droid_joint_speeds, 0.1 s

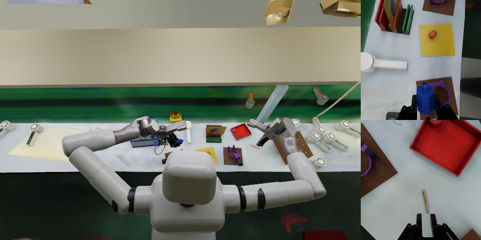R joints 34 77 -42 -84 7 38 72, 389 -476 69, 8 11 -99, 78 -62 -1, 15. L joints -108 48 119 -116 -77 36 -21, 360 36 162, 6 -54 -84, -99 -15 2, 28. Camera -139 25 1234, 52 -1 -85, -1 -100 0

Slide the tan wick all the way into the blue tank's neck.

[0.17, -0.03, -0.16, 0.01, -0.46, -0.26, 0.32, 0.80, 0.00, 0.00, 0.00, 0.00, 0.00, 0.00, 0.00, 1.00]
